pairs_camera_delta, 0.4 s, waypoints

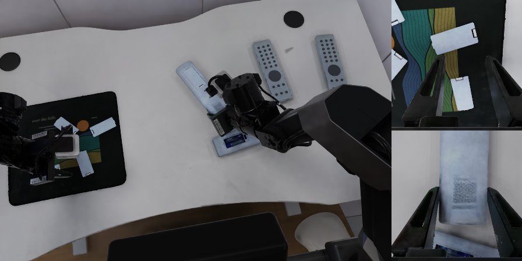R 58 -51 788, -38 -22 90, 80 -56 20, 49. L -288 75 729, 36 26 90, 13 94 -33, 41. Camera 778, 0 -32 -95

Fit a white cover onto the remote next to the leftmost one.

R: position x=+10 y=-20 z=+21 rotation rx=+0.4 ry=+0.9 rz=+3.8 grip=-14 | L: position x=-38 y=+5 z=+4 rotation rx=+0.4 ry=-3.2 rz=-6.6 grip=+1
